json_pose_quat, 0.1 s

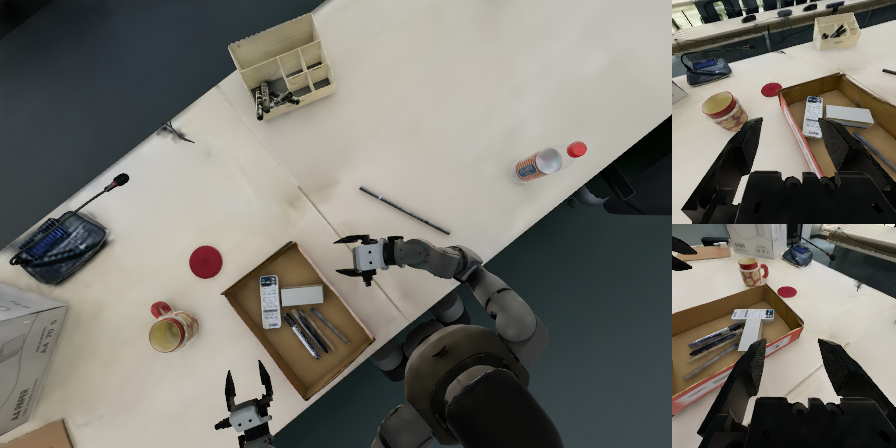R 313 42 161, 51 75 -42, 83 -55 2, 56. L 247 353 167, 87 -27 -42, -34 -94 -10, 62. Camera 345 27 901, 4 -3 -100, -62 -79 0
{"right": {"position": [0.313, 0.042, 0.161], "rotation": [0.246, -0.742, -0.403, -0.476], "gripper": 0.056}, "left": {"position": [0.247, 0.353, 0.167], "rotation": [0.051, 0.824, -0.172, 0.537], "gripper": 0.062}}

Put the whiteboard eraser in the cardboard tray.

{"done": true}
